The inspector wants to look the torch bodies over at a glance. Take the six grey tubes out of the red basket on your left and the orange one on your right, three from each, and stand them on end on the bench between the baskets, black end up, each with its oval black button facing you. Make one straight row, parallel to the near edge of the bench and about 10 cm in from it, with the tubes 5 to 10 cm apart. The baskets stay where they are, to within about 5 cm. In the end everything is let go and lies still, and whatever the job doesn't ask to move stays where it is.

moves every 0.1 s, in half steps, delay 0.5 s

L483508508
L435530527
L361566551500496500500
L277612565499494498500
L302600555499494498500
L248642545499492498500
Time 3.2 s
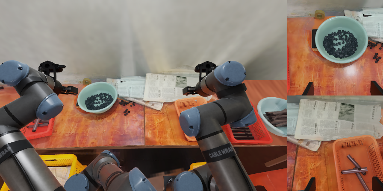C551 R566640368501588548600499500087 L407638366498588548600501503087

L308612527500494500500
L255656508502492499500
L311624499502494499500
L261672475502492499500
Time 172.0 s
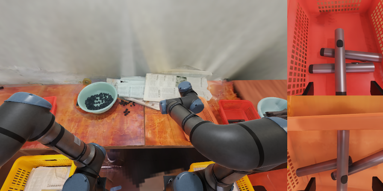C551 R592722380530594481493522597087 L309724365492586551599500515087

R559456516507508538500
R536474509505504522500
R517488505503502510500
R507496502
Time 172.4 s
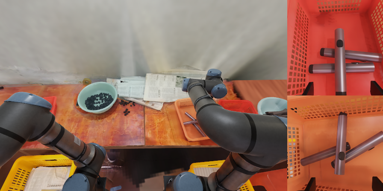C551 R605713385490596473489526596087 L309724365492586551599500515087

hold
hold
hold
hold
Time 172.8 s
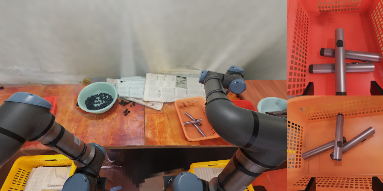C551 R612707387474594476488521597087 L309724365492586551599500515087

hold
R492506499499500496500
R472520494496498485500
R447540486492494468500
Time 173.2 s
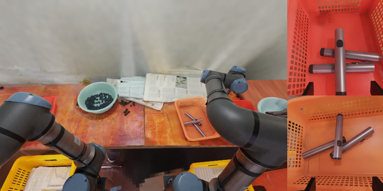C551 R612707387473594477488521597087 L309724365492586551599500515087

R421556476491490448500
R404570467496488428500
R393576460505486414500
R395572459518486405500
R403562460533486404500
R414548464545486409500
R428532471554486420500
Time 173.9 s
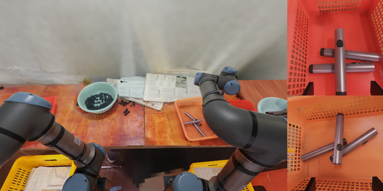C551 R605713385488595473489526596087 L309724365492586551599500515087

R444520478554488436500
R460510486545490454500
R478504492531492472500
R489500496520496484500
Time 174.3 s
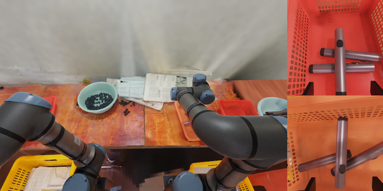C551 R593721381522595478493524597087 L309724365492586551599500515087

R496498498511498491500
R499498498505498496500
hold
hold
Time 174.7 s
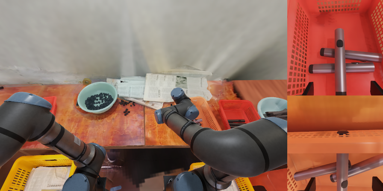C551 R585724378551586501492504600087 L309724365492586551599500515087

hold
hold
hold
hold
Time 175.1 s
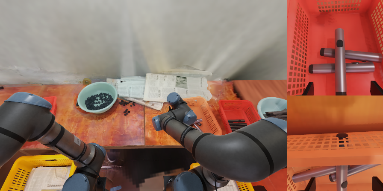C551 R585724377554584505491500600087 L309724365492586551599500515087

R503500500497502503500
R510498502488504510500
R519496508474508521500
R533492512460510540500
R549482519451512557500
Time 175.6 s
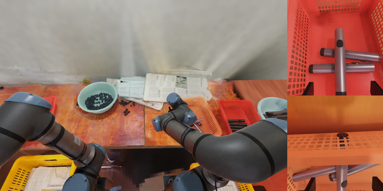C551 R585724377554584505490500599087 L309724365492586551599500515087

R565468527450512574500
R583452533457512586500
R598436539467514596500
R611424542481514598500
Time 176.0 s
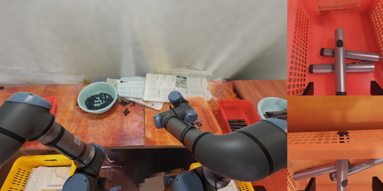C551 R586724378549587498492507599087 L309724365492586551599500515087

R615418541495514592500
R607422534505514579500
R588438526509512559500
R559458516507508538500
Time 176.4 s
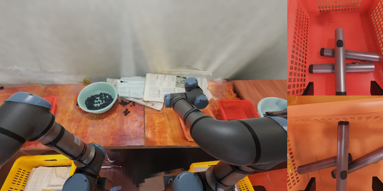C551 R593721380525595479492523597087 L309724365492586551599500515087

R534476511505504522500
R518488506503502510500
R507496505
R501498502
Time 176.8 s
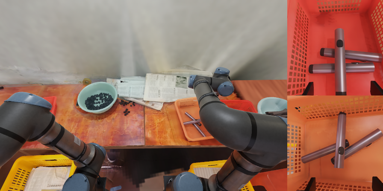C551 R606711385486595473489525596087 L309724365492586551599500515087

hold
hold
hold
hold
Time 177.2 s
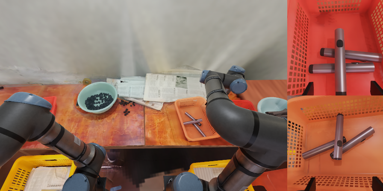C551 R612707387474594476488521597087 L309724365492586551599500515087

R492506499497500497500
R472520494496496485500
R447540486492494468500
R421558476491490448500
R404570467496488428500
R395576462505486414500
R395574459518486405500
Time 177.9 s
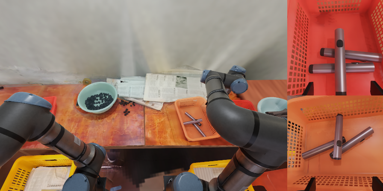C551 R612708387474594476488521597087 L309724365492586551599500515087

R402564461533486404500
R415550466547486408500
R429534473554486420500
R445520480554486436500
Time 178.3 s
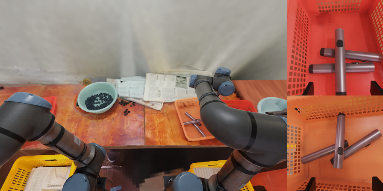C551 R602715384497596472490527596087 L309724365492586551599500515087

R462508487545490454500
R477502493531492472500
R489500496520496484500
R496498498511498491500
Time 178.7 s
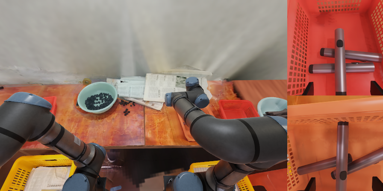C551 R590723379536592485493518598087 L309724365492586551599500515087

R499498498506498495500
hold
hold
hold
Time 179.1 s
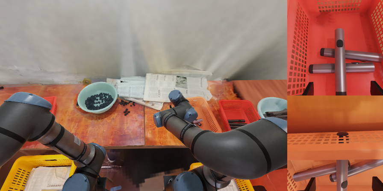C551 R585724378552585503491502600087 L309724365492586551599500515087

hold
hold
hold
hold
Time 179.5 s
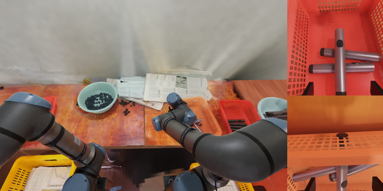C551 R585724377554584505490500600087 L309724365492586551599500515087

R503500500495502504500
R510500502486504511500
R519498508473506524500
R533492512460510540500
R549482519451512557500
R567468526451512573500
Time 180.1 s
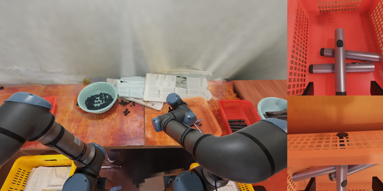C551 R585724377554584506490500599087 L309724365492586551599500515087

R583452533457514586500
R598436539467514596500
R610424540481514598500
R614418539495514592500
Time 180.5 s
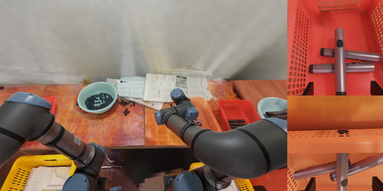C551 R587724378547588496492509599087 L309724365492586551599500515087

R607422534505512579500
R588436526508510558500
R561456518507508538500
R536474509505504522500
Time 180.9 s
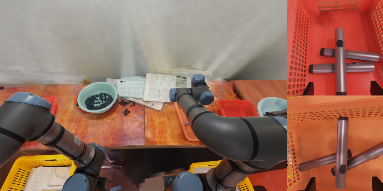C551 R598718382509596474491527596087 L309724365492586551599500515087

R518488506503502510500
R507496502
hold
hold
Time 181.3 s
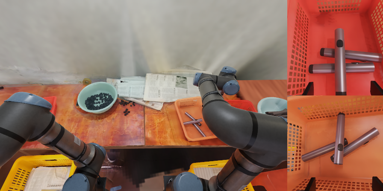C551 R609710386480595475488523596087 L309724365492586551599500515087

hold
hold
hold
R492506499497500497500
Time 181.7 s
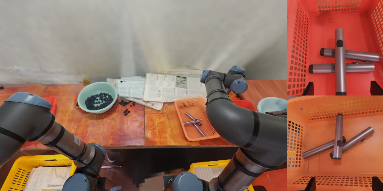C551 R612707387474594477488521597087 L309724365492586551599500515087

R472520494496498485500
R446540484492494468500
R421556476491490448500
R404570467496488428500
R395574462505486414500
R395572459518486405500
R402562461533486404500
R415548466547486408500
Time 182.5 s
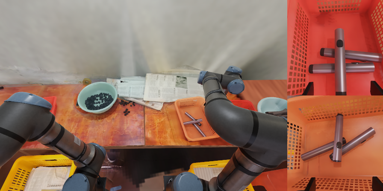C551 R608711386481595474489524596087 L309724365492586551599500515087

R429532473554486420500
R444520478554488436500
R460508486546490455500
R477502490531492472500
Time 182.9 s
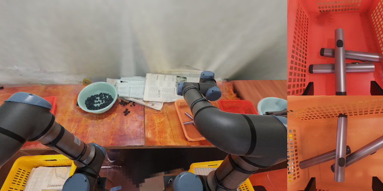C551 R596719382512596474491527596087 L309724365492586551599500515087

R489500496520496484500
R496498498511498491500
R499498498505498496500
hold
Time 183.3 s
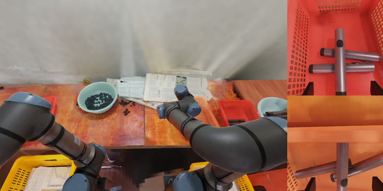C551 R586724378548588497492508599087 L309724365492586551599500515087

hold
hold
hold
hold
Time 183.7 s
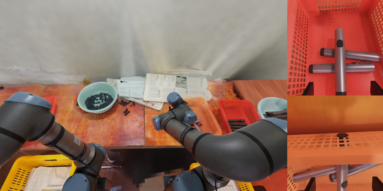C551 R585724377553584505491500600087 L309724365492586551599500515087

hold
R504500502497502503500
R511500504488504510500
R520498509474506521500
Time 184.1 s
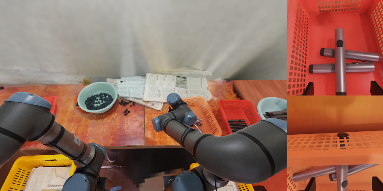C551 R585724377554584506490500599087 L309724365492586551599500515087

R533492512459510538500
R549482519451512557500
R565468527450514574500
R582452534455514588500
R598436539467514596500
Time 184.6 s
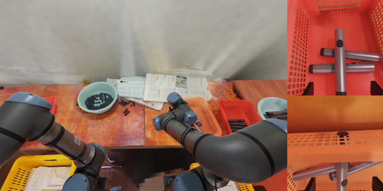C551 R586724378552585503491503600087 L309724365492586551599500515087

R608424541481514598500
R614418539495514592500
R607422534505514579500
R588436526508512561500
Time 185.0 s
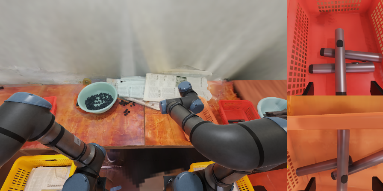C551 R591722379534593484493519598087 L309724365492586551599500515087

R561458518509508539500
R536474512506506523500
R518488506503504513500
R508496504502502506500
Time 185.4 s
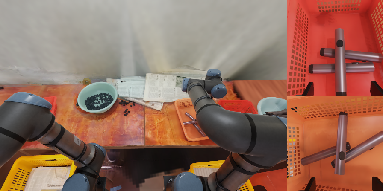C551 R605713384491596473489526596087 L309724365492586551599500515087

hold
hold
hold
hold
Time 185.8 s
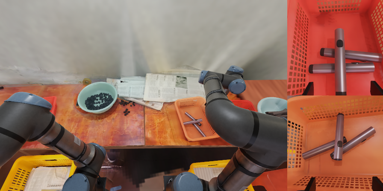C551 R612707386475594476488521597087 L309724365492586551599500515087

hold
hold
hold
R492504499497500497500
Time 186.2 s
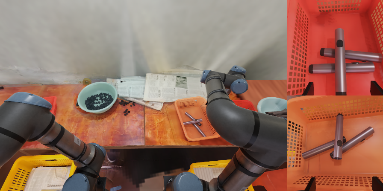C551 R612707387473594477488521597087 L309724365492586551599500515087

R472518494495496484500
R446538484492494468500
R421556476491490448500
R403570466496488428500
R393576460505486414500
R394574458518486405500
R402564458533486404500
R414550464545486409500
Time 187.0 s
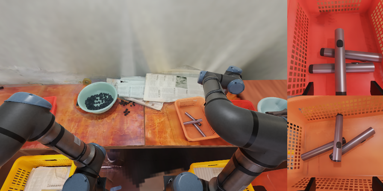C551 R608710386481595474489524596087 L309724365492586551599500515087

R429534470554486420500
R444520478554488436500
R462510485545490454500
R477502490531492472500
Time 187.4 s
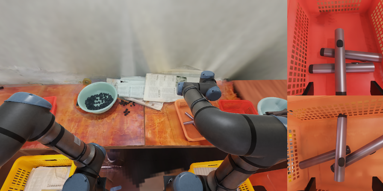C551 R595720381517596476492526596087 L309724365492586551599500515087

R489500496519496485500
R496498498509496492500
R499498498505498496500
hold
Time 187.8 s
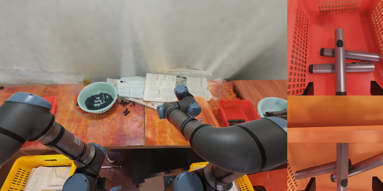C551 R587724378545589494493510599087 L309724365492586551599500515087

hold
hold
hold
hold
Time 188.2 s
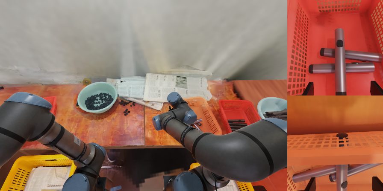C551 R585724377553585505491500600087 L309724365492586551599500515087

hold
R504500502495502504500
R511500504486504511500
R520498509472506523500
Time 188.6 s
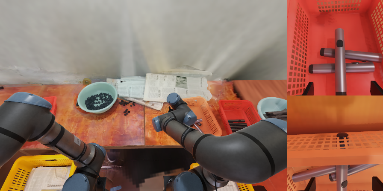C551 R585724377554584505490500600087 L309724365492586551599500515087

R533492512459510538500
R549482519453512556500
R565468527451512573500
R583452533457514586500
R598436539467514596500
R611424542481514598500
R615418541495514592500
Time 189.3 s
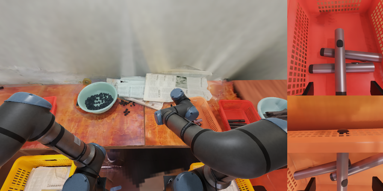C551 R587724378547588496492509599087 L309724365492586551599500515087

R609422536503514580500
R587436528508512561500
R559456519509508539500
R534474511506506523500
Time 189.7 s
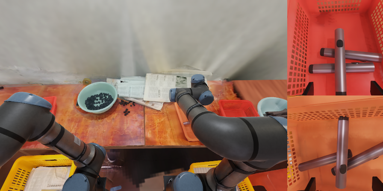C551 R598718382510596474491527596087 L309724365492586551599500515087

R518486506504502512500
R508494504502502506500
R503498503
hold
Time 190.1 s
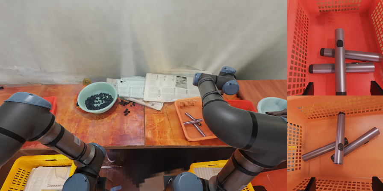C551 R609710386481595474488524596087 L309724365492586551599500515087

hold
hold
hold
hold
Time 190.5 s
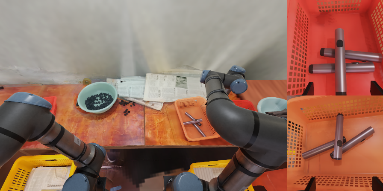C551 R612707387474594477488521597087 L309724365492586551599500515087

hold
R493506498499498496500
R474520493496496485500
R447538486492492468500
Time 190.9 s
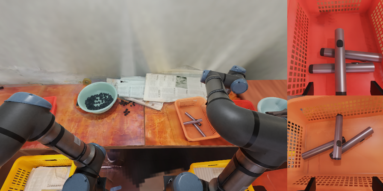C551 R612707387473594477489521597087 L309724365492586551599500515087

R423556475491490448500
R404570467496488428500
R395576462505486414500
R395574459518486405500
R402564461533486404500
R414550464545486409500
R428534471554486420500
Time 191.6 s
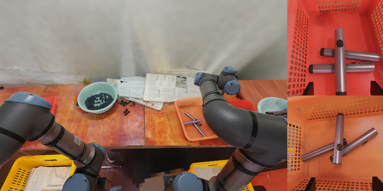C551 R605713385488595473489526596087 L309724365492586551599500515087

R444520478554488436500
R462510485546490455500
R477504490531492472500
R488500494519496485500
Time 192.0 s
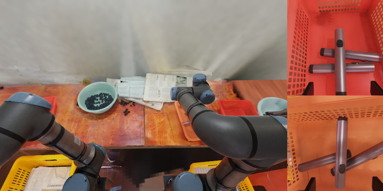C551 R592722380527594480493523597087 L309724365492586551599500515087

R495498497511498491500
R499498498505498496500
hold
hold
